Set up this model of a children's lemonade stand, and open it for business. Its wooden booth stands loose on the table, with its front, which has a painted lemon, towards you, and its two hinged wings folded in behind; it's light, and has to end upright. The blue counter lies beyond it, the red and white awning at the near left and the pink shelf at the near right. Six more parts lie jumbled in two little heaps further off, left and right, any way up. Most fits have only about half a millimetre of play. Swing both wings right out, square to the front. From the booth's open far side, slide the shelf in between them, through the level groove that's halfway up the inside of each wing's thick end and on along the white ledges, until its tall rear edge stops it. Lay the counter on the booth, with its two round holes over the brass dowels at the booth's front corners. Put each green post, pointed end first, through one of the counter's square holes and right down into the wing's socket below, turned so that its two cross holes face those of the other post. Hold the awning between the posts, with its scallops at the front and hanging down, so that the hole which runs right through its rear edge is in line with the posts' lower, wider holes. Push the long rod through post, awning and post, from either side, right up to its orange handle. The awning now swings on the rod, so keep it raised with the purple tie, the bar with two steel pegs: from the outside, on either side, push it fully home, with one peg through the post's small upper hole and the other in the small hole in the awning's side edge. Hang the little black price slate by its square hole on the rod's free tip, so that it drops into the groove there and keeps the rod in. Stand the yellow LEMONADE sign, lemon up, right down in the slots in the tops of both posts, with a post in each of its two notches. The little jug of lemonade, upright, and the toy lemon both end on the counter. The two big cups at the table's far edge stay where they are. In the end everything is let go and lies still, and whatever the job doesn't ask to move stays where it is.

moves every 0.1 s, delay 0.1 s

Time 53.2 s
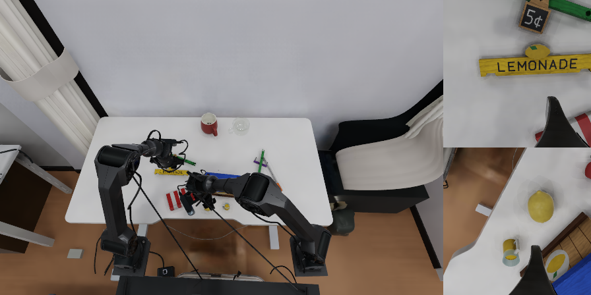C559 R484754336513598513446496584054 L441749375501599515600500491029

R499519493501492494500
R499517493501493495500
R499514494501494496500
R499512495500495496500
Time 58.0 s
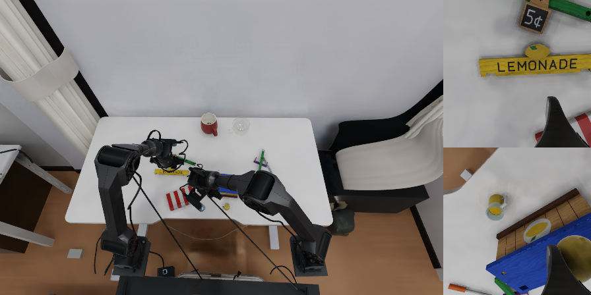C559 R491745346517597520422501562028 L441749375501599515600500491029

R504502521500485501490
R503504521500485501490
R502504518501487500490
R500507512501491500490
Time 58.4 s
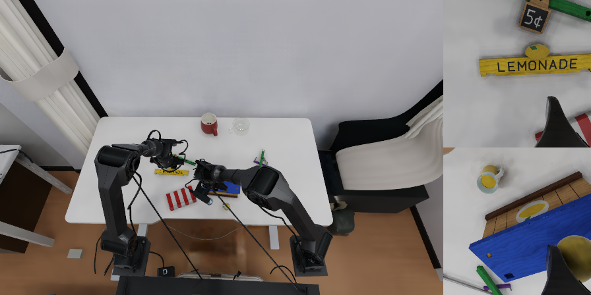C559 R494746353513597522414500551028 L441749375501599515600500491029

R499510507500493500490
R499511504500495500490
R498510503500496500490
R498509503500496500490
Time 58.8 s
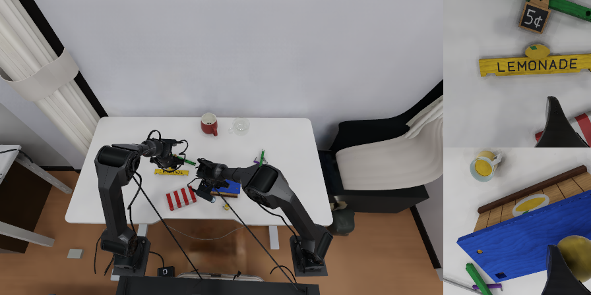C559 R494749354512597522412501547028 L441749375501599515600500491030

R498508503500496500490
R498508503500496501490
R498506503500497501490
R498503502
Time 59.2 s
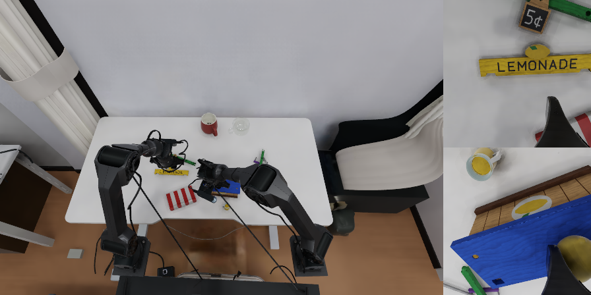C559 R494752355512597522411500546028 L441749375501599515600500491029

R497501501
R497500500
R497500500
R497500500
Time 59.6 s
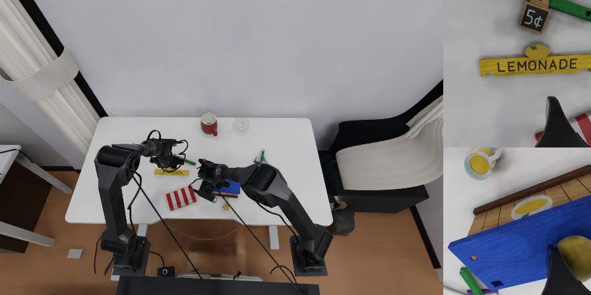C559 R494752355511597522411500545028 L441749375501599515600500491029

R497500500
R497499500
R497499500
R498499500
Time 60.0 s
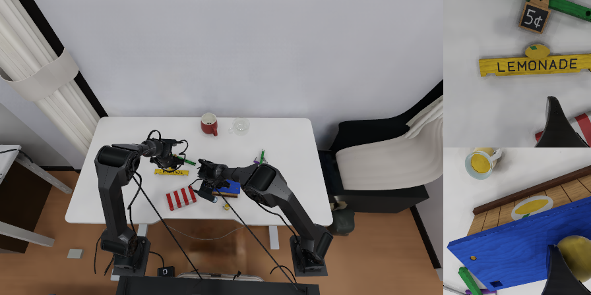C559 R494752355511597522410500544028 L441749375501599515600500491030

R498499500
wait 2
R498502500
R497504499
R498505499
R499505498
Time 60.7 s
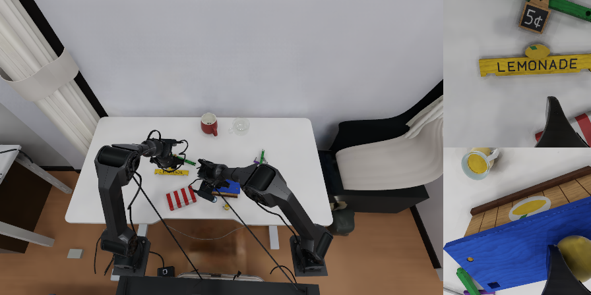C559 R494753356511597522410500544028 L441749375501599515600500491029

R499503499
R499502499
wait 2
R500501499501501500519
R500501499501501500519
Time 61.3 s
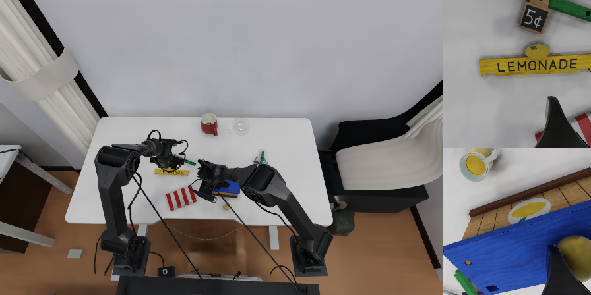C559 R493754356511597523410500544037 L441749375501599515600500491029

R500501499501501500514
R501501498
R502501498
R502501498
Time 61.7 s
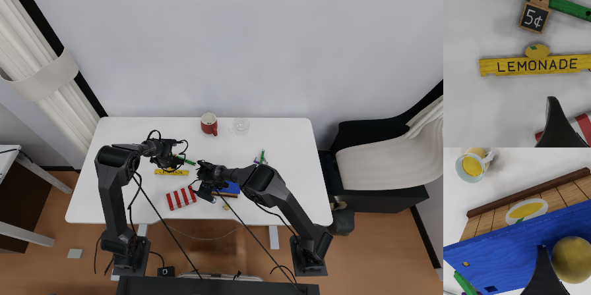C559 R493754356511597523410499545045 L441749375501599515600500491029

R502500499
R499485496
R497470493
R501462483500495500500
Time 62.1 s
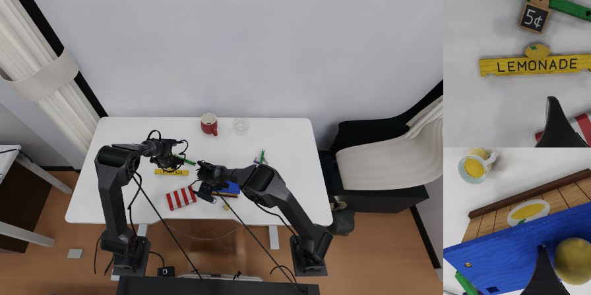C559 R493749355510596524410498544045 L441749375501599515600500491029

R507461474499491500500
R514485469498487499500
R517506468498486499500
R514516474499487500500
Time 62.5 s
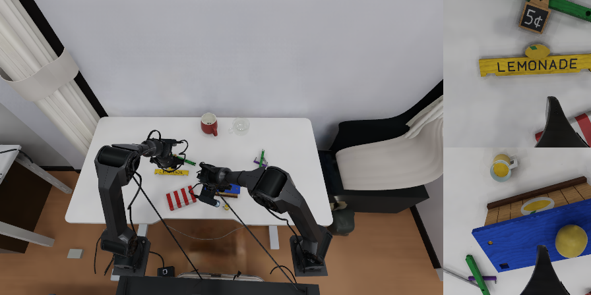C559 R497744346509597523406501534045 L441749375501599515600500491029

R511522478500487501500
R509523481501488502500
R508524482501489502500
R505517488500492501500
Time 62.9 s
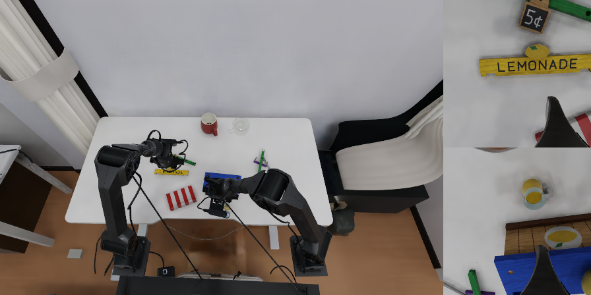C559 R501753338506597524402501521045 L441749375501599515600500491029

R504515490500494501506
R505514491500495500506
R506515490500495500500
R505513491500495500500
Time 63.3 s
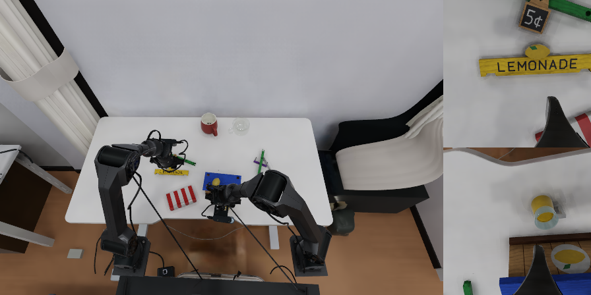C559 R503758335503597525401500513051 L441749375501599515600500491030

R504511493500496500500
R504509494
R503508495500498500500
R504508495500497500500
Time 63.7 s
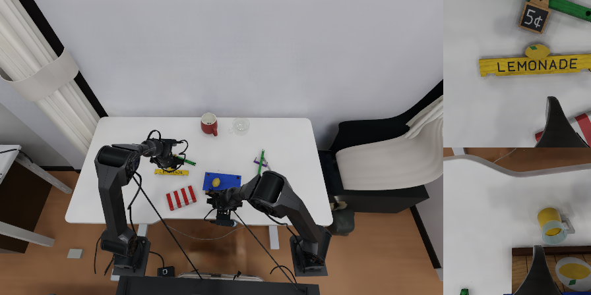C559 R503760333502597525401500510051 L441749375501599515600500491030

R504509495
R503507495
R502505497
R501503498
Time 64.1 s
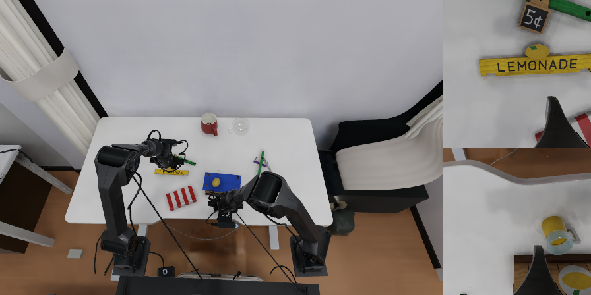C559 R504762332501597525400499508051 L441749375501599515600500491030

R502502499
R502501499
R502501499
R502501499
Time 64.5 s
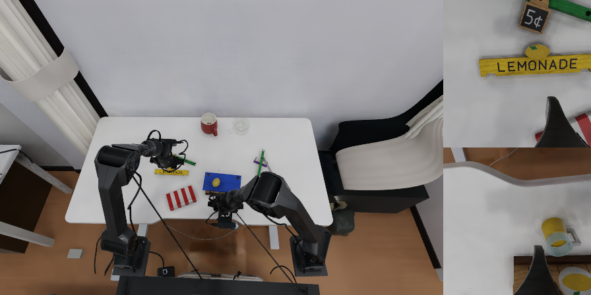C559 R504762331502597525400500508051 L441749375501599515600500491030

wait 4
R499514506
R499528511
R497527512
R496518511
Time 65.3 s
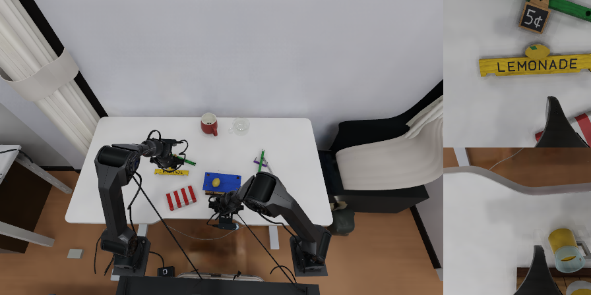C559 R505770332503597524400501507051 L441749375501599515600500491030

R495508509
R495504507
R496501506
R496500506
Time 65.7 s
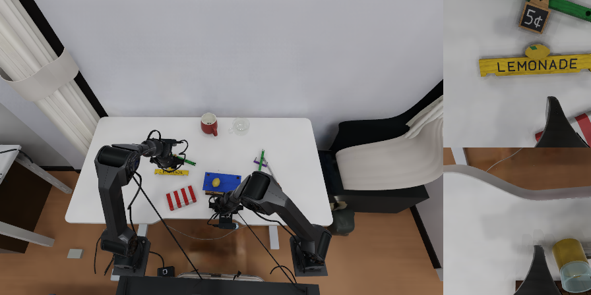C559 R505772333502597525400501507051 L441749375501599515600500491030

R496499505
R496499505
R496498505500500502460
R497498505500500502460
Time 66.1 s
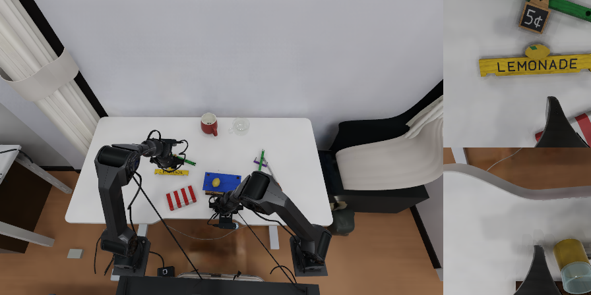C559 R505772334502597525400500507036 L441749375501599515600500491030

R497498504500500501464
R498498502500500501469
R498499501500500500469
R500499500500500500469
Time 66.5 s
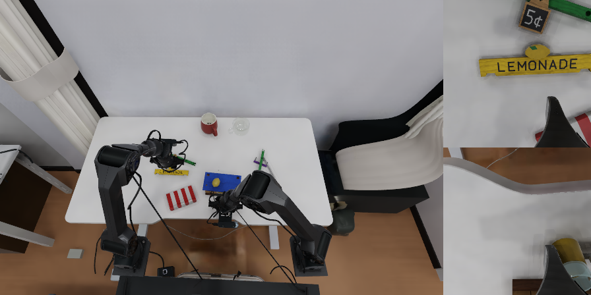C559 R504772335501597525400500507032 L441749375501599515600500491030

hold
hold
R501485500
R503471499500500499490
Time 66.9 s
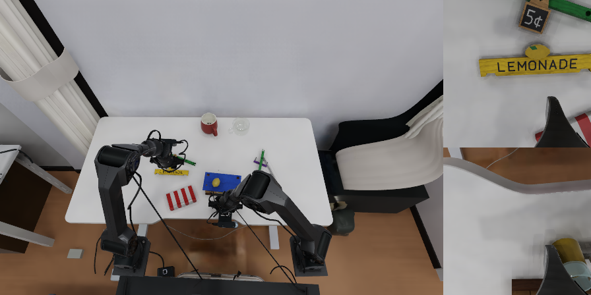C559 R503770335500597525400498506032 L441749375501599515600500491030

R504455503500503499490
R506447506501506498490
R508444511500511497490
R509444515499514497490
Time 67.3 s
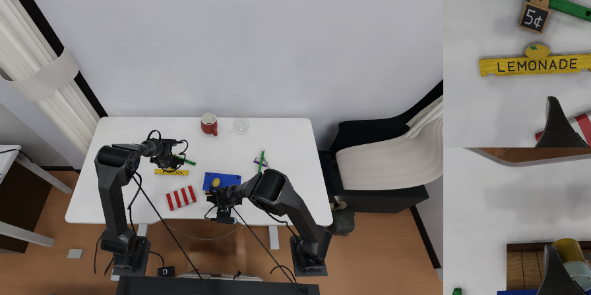C559 R503755337501597526401497512032 L441749375501599515600500491030

R508457520499518498490
R508471523499521498490
R507488524499522498490
R507497525499523498490
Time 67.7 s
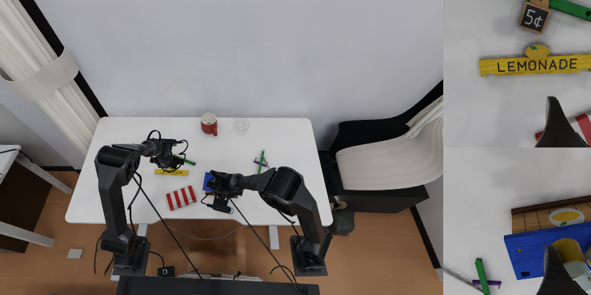C559 R504743346506597524406498535032 L441749375501599515600500491030

R507507523499523498490
R507510520499521498490
R506510516499517498490
R505511510499512498490
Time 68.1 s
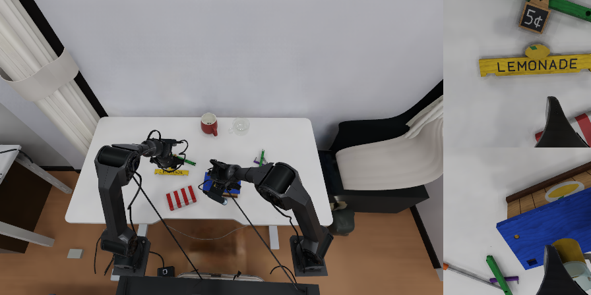C559 R505746353512597522415498553032 L441749375501599515600500491030

R504511505500507499490
R503511502500505499490
R502510502500504499490
R501510503
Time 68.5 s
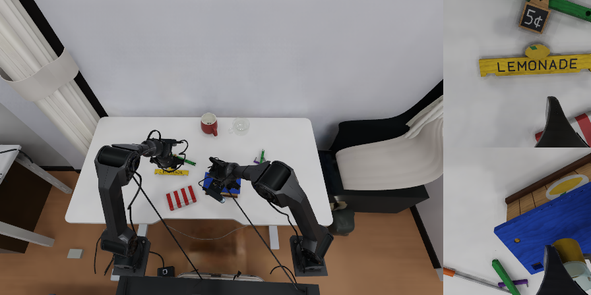C559 R506749353514597521418499557032 L441749375501599515600500491030

R500510504
R500509504501502500490
R500506504
R500503503
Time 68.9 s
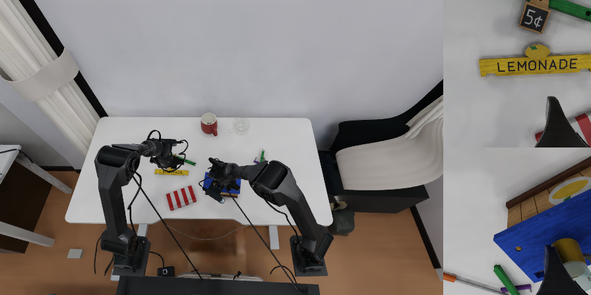C559 R506751354514597520419500559032 L441749375501599515600500491030

R500501503
R500501503
R500501503
R500501502
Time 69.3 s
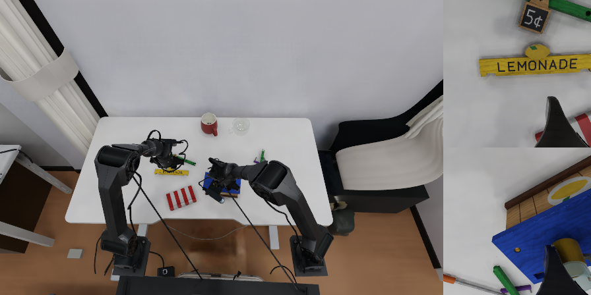C559 R506751354514597521419499559032 L441749375501599515600500491030

hold
hold
hold
hold
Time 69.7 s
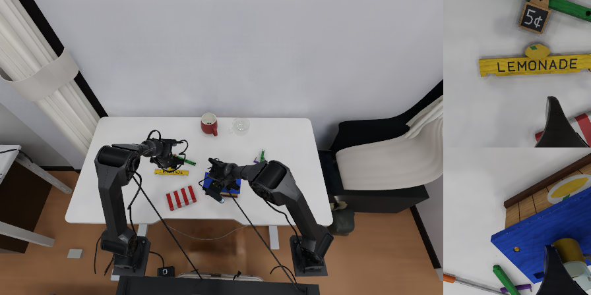C559 R506752354514597521419499559032 L441749375501599515600500491030

hold
R501503499
R501506499
R502507499
R502507498
R503504498
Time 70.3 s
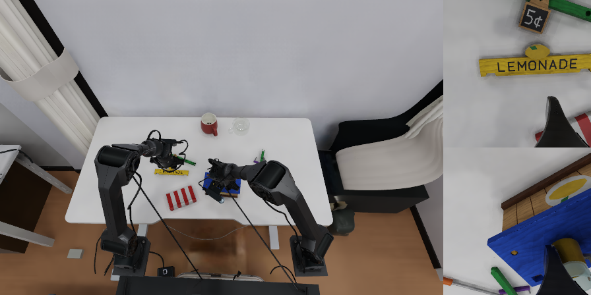C559 R505753355514597522419498559032 L441749375501599515600500491030

R503503497
R503502497
R503502497
R503502497499500498514
R503502498499500499513
R502501498499500499510
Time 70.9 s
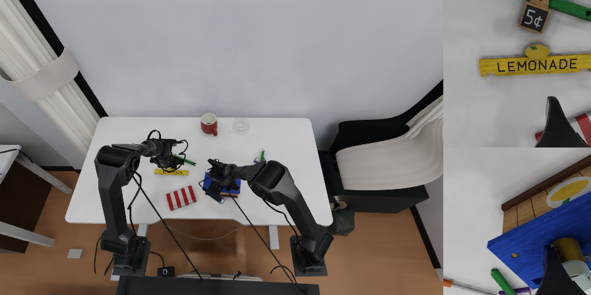C559 R506754354514597521419499559043 L441749375501599515600500491030

hold
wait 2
R498486496
R495471492
R499463494500507501500
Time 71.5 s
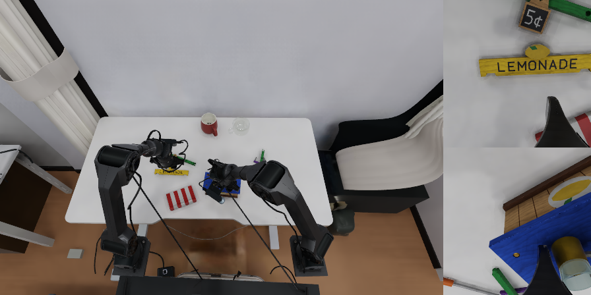C559 R506751354515597521420500559043 L441749375501599515600500491030

R502462496501514503500
R506473501502520504500
R509483503502524504500
R511489505502525504500
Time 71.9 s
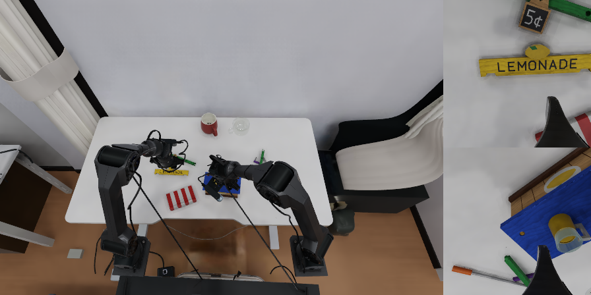C559 R508743353516597520433496574043 L441749375501599515600500491030

R513492507502526504500
R513492507502526505486
R513492507502526505486
R513493506502526505493
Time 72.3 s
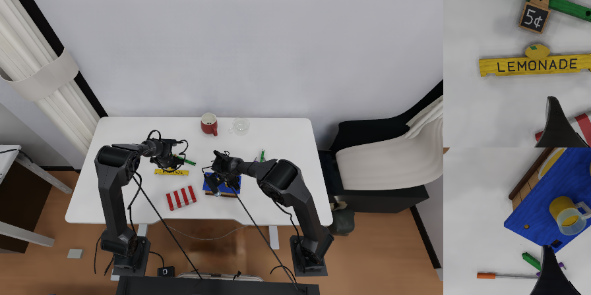C559 R511742355517597518452492587030 L441749375501599515600500491030

R513493506502526505500
R513493506502526504500
R513493506502526504500
R513493506502526504500
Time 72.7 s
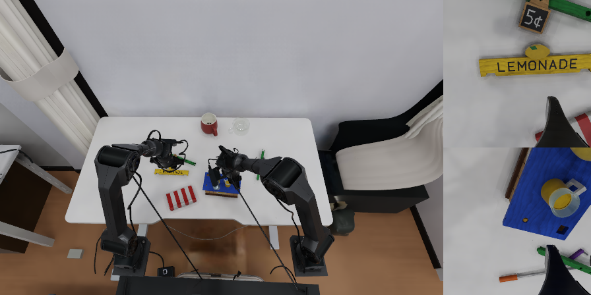C559 R515741357518597516478488597030 L441749375501599515600500491030

R513493506502526505500
R512493507503526505500
R511494508503526506500
R511496508503525506500
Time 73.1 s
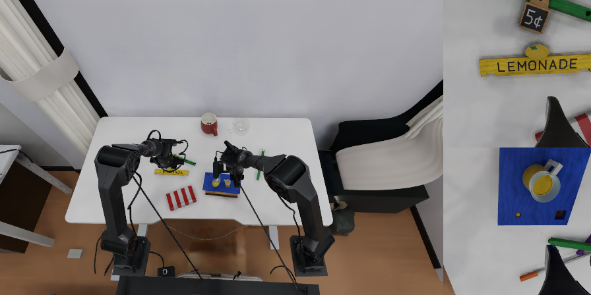C559 R520740359518597513509485598030 L441749375501599515600500491030

R511497507503525506500
R511500507503525505500
R510502508503526506500
R510503509503526506500
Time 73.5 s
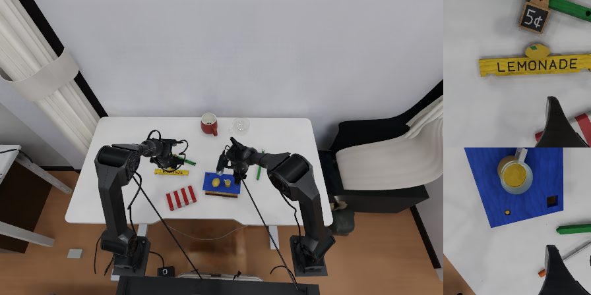C559 R524741360518598511532483593030 L441749375501599515600500491030

R510505509503526506500
R510507509503525506500
R510510508503525506500
R510512508502525505500
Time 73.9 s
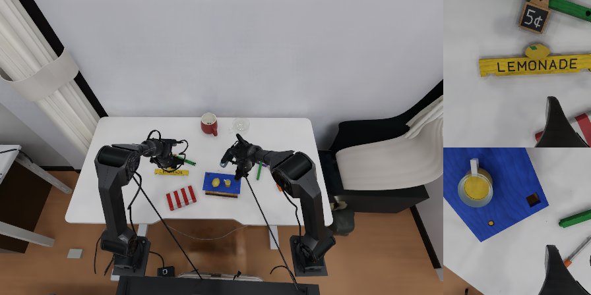C559 R528743363516598510557483580030 L441749375501599515600500491030

R510512508502525505500
R510513508503525505500
R510513509503526506500
R510515509503526506500
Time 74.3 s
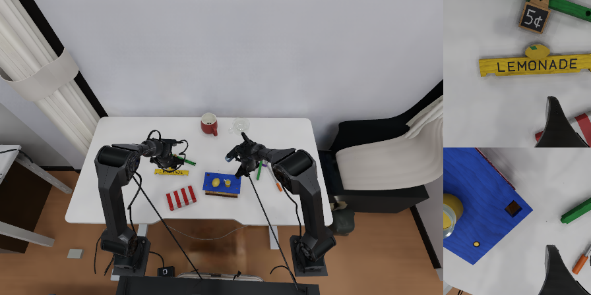C559 R531747365515599508577483561030 L441749375501599515600500491030

R511515509503526506500
R510515508503525505500
R510515508503525505500
R510515509503525505500
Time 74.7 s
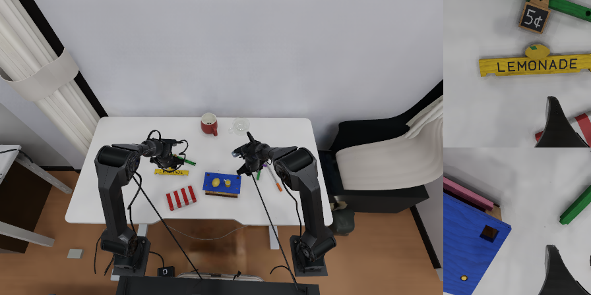C559 R536753367512599507593486534030 L441749375501599515600500491030

R511516509503526506500
R511515509503526506500
R511515509503525505500
R506510506502517504500
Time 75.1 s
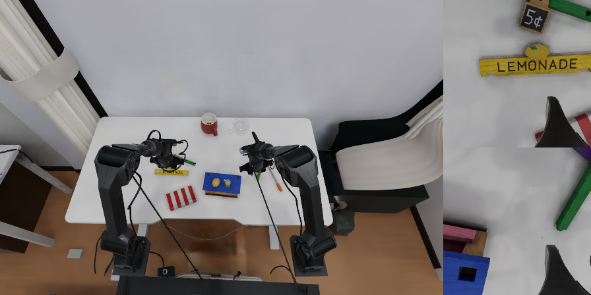C559 R540758369510599507599490508030 L441749375501599515600500491030

R506509506502516503500
R505509506502515504500
R506509506502516504500
R504506505502512503500
